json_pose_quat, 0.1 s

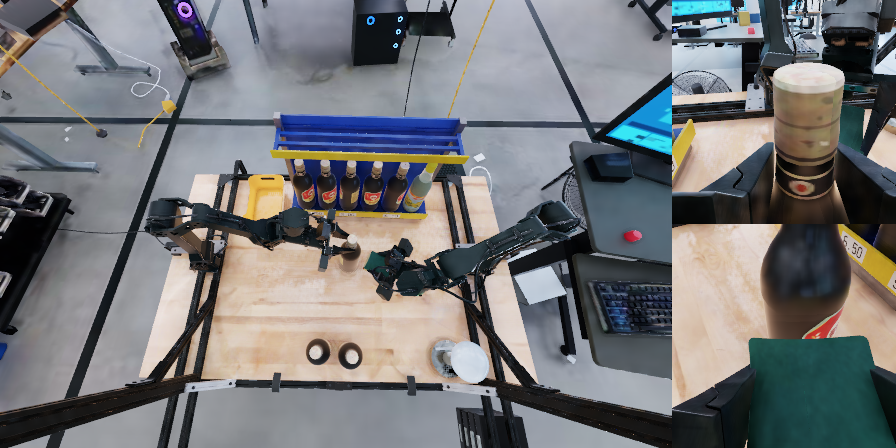R -29 -105 147, 38 72 -58, 89 -46 2, 51. L 12 -34 199, -12 -98 -17, -99 12 0, 28. Camera -252 7 929, 41 1 -91, 2 -100 0
{"right": {"position": [-0.029, -0.105, 0.147], "rotation": [0.231, -0.758, -0.466, -0.393], "gripper": 0.051}, "left": {"position": [0.012, -0.034, 0.199], "rotation": [0.480, 0.509, -0.573, 0.427], "gripper": 0.028}}

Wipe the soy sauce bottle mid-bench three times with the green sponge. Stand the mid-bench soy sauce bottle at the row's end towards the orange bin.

{"right": {"position": [-0.026, -0.104, 0.150], "rotation": [0.225, -0.765, -0.455, -0.398], "gripper": 0.011}, "left": {"position": [0.012, -0.033, 0.195], "rotation": [0.473, 0.513, -0.578, 0.423], "gripper": 0.000}}
